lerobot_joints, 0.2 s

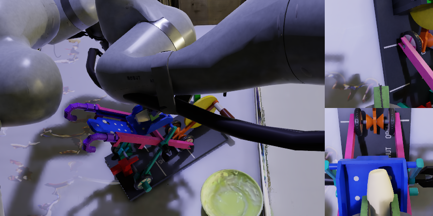R joints 19 25 30 -98 -17 118 106, 476 143 222, 4 -5 -100, -78 -63 0, 22. L joints 6 42 -7 -79 -20 101 63, 644 204 141, -31 -42 -85, -74 -46 49, 1. Camera -8 13 846, 62 13 -78, 9 -99 -9
{"right_j1.pos": 18.8, "right_j2.pos": 24.7, "right_j3.pos": 29.6, "right_j4.pos": -97.9, "right_j5.pos": -16.9, "right_j6.pos": 118.1, "right_j7.pos": 106.2, "right_grip.pos": 25, "left_j1.pos": 5.7, "left_j2.pos": 42.3, "left_j3.pos": -7.4, "left_j4.pos": -78.7, "left_j5.pos": -20.3, "left_j6.pos": 100.6, "left_j7.pos": 62.9, "left_grip.pos": 1}

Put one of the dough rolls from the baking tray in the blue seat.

{"right_j1.pos": 19.6, "right_j2.pos": 26.9, "right_j3.pos": 29.2, "right_j4.pos": -97.4, "right_j5.pos": -18.4, "right_j6.pos": 120.1, "right_j7.pos": 107.5, "right_grip.pos": 25, "left_j1.pos": 5.7, "left_j2.pos": 42.3, "left_j3.pos": -7.4, "left_j4.pos": -78.7, "left_j5.pos": -20.3, "left_j6.pos": 100.6, "left_j7.pos": 62.9, "left_grip.pos": 0}
